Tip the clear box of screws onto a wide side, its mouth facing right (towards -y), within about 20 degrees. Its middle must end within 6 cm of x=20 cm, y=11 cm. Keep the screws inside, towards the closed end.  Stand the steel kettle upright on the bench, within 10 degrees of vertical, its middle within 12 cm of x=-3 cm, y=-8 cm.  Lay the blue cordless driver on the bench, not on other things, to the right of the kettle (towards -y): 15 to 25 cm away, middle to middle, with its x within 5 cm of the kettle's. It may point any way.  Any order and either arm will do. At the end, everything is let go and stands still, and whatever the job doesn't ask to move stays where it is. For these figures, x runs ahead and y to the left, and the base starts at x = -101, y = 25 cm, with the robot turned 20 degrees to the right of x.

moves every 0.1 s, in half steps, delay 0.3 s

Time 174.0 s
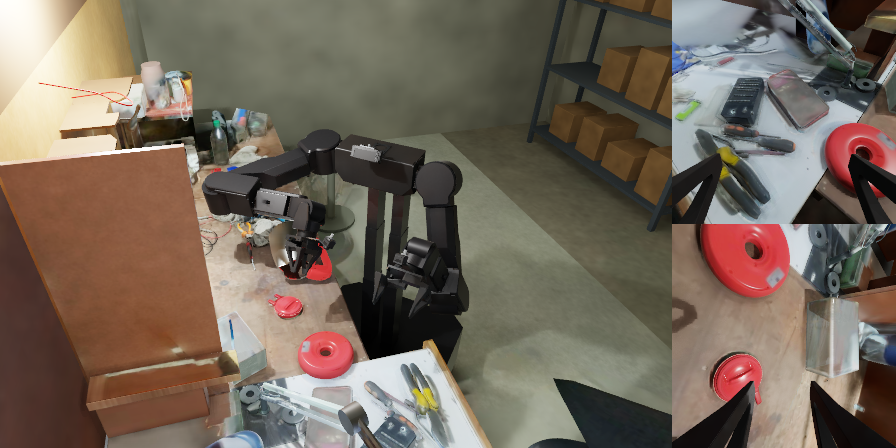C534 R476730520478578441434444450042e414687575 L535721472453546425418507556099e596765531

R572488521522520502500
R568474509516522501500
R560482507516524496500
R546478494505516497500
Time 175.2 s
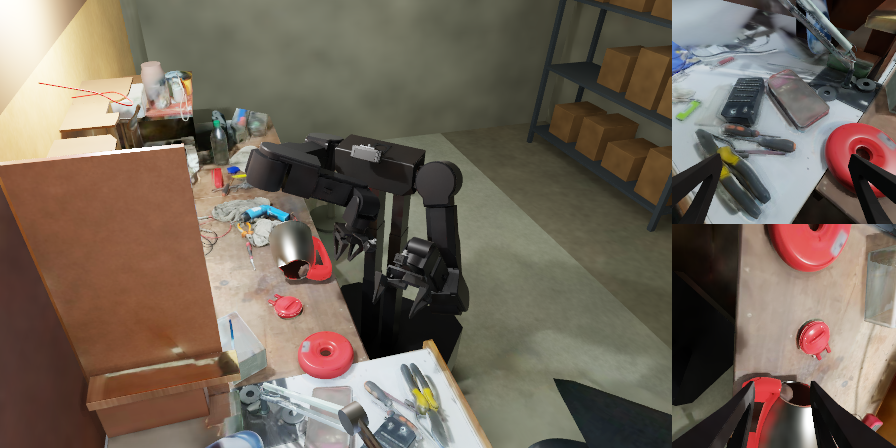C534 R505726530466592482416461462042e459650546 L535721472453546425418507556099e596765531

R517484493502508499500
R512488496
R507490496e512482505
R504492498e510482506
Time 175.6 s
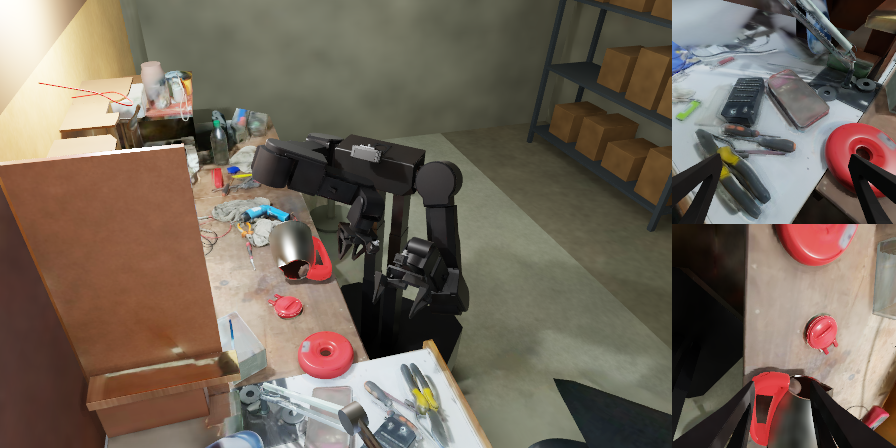C534 R508726530466593487414463465042e463648545 L535721472453546425418507556099e596765531

R503486492
R503488492
R503488494
R502488495
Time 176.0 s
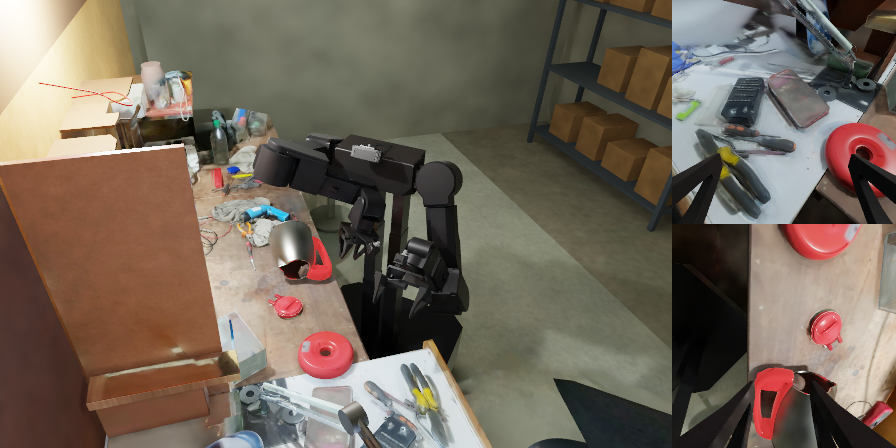C534 R509726531466593490413464465042e464647546 L535721472453546425418507556099e596765531

R502488495
R502488495
R502488495
R502488495
R503492494
R504496498
hold
B496500498
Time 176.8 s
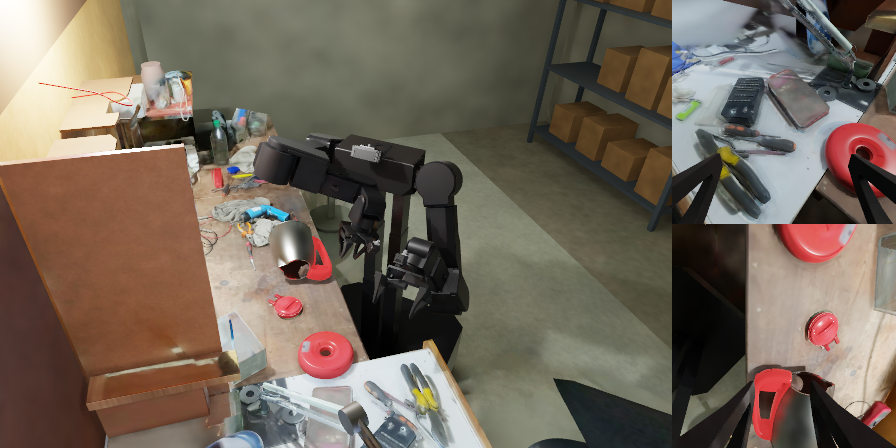C534 R509725530465593488413464466042e465646546 L535721472453546425418507556099e596765531

B492499495
B487499493
B483498492
B480498491
B480498491
B480498491
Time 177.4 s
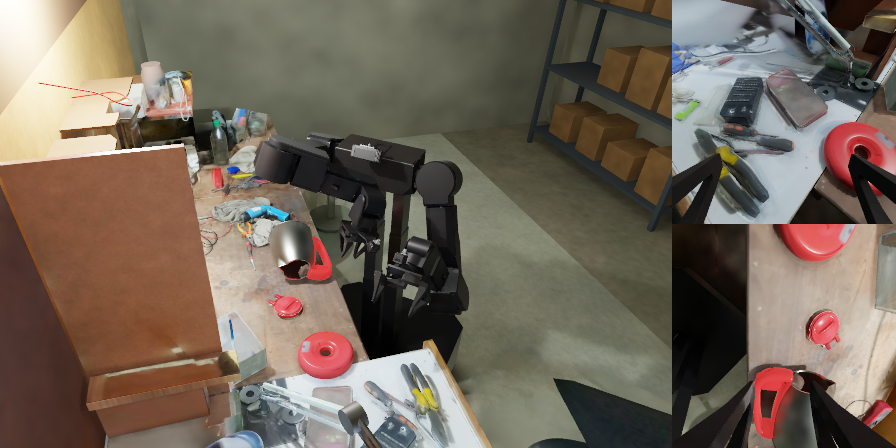C534 R509725532465593489413464467042e465645548 L535721474452546425418507557099e596765532

B480498491
B480498491
B480498491
B480498491
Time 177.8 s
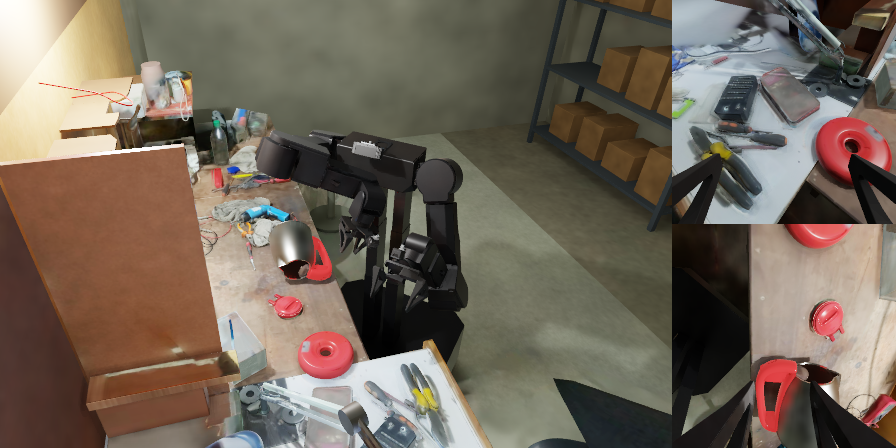C534 R509725537465593489412464469042e465645554 L534721478451546426419507558099e596765535

B480498491
B480498491
B479498491
B479497491
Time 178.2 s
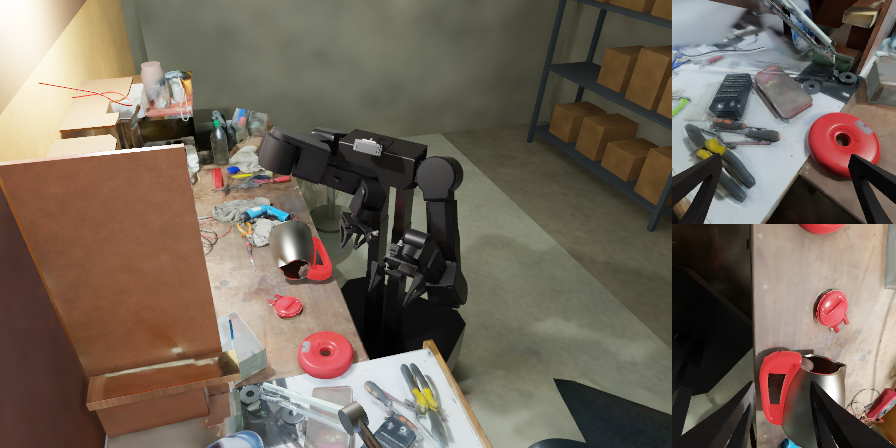C534 R509725542465593490412464470042e466645560 L533721483449546427420507560099e596765539

B479497491
B480497491
B480498491
B480498491
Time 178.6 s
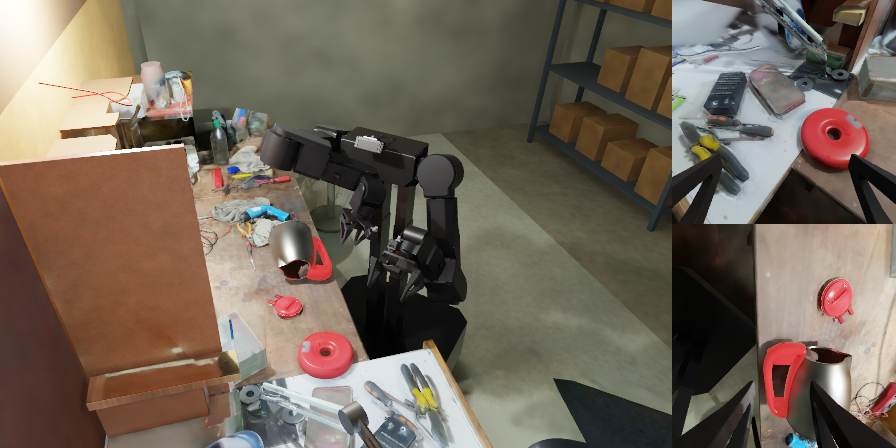C534 R510725547465593491411464472042e466645566 L532721488448546428421507561099e596765542

B480498491
B480498491
B480498491
B480498491
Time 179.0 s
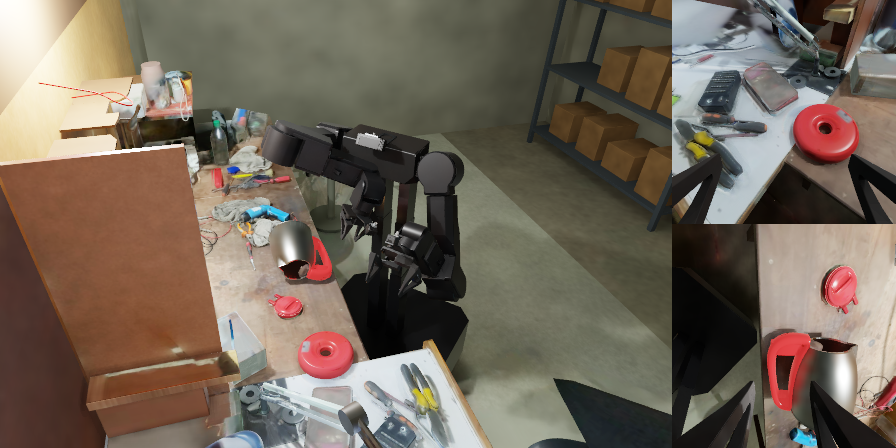C534 R510725553465593491411464473042e467645572 L531721493447546429423507563099e597765546

B480498491
B480498491
B480498491
B485498493
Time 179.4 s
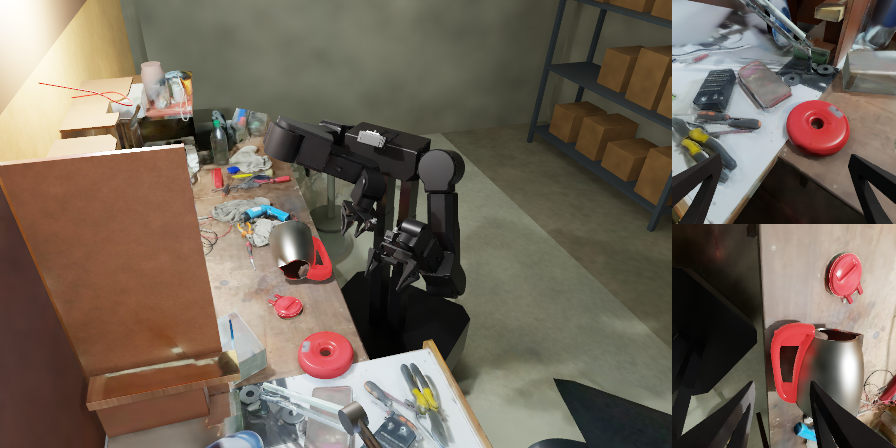C534 R510725558464593492410464475042e468645578 L530721498445546430424507564099e597765550

B489498496
B494499498
hold
hold
